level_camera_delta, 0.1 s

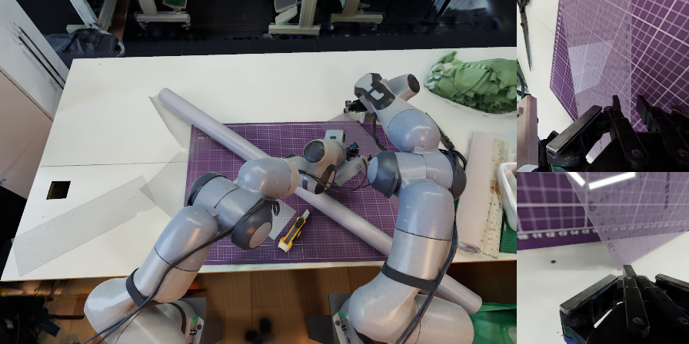R 390 1037 828, -39 85 35, -92 -36 -15, 0. L 368 1022 580, 58 73 36, -64 68 -36, 29. Camera 1056, 0 89 45, 100 0 0

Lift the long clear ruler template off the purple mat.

R500529490498500498500 L514508511500498497499
